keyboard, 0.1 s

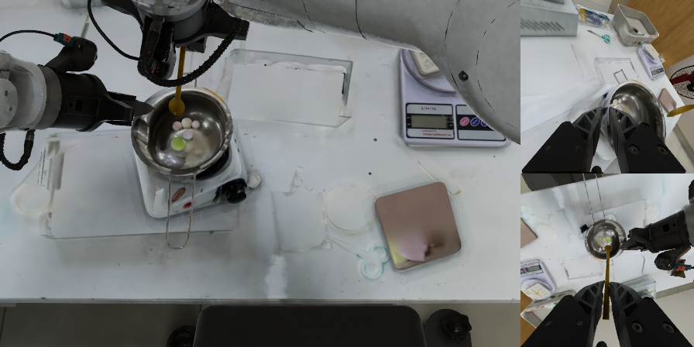R -125 646 457, -9 96 25, -96 -16 24, 10. L -209 821 466, 58 75 32, 79 -41 -47, 9. Camera 943, -6 91 41, 100 6 0

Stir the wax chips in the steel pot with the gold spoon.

R> d3 f1 w2 j1 x10 L> x9
